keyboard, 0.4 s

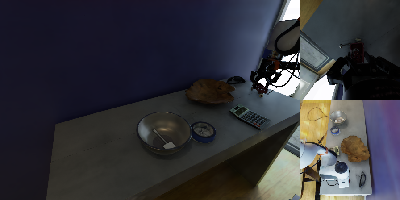R 635 397 762, 1 100 -1, -98 1 22, 58. Camera 436, -1 53 85, 100 2 0

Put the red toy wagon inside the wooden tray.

> s1 x3
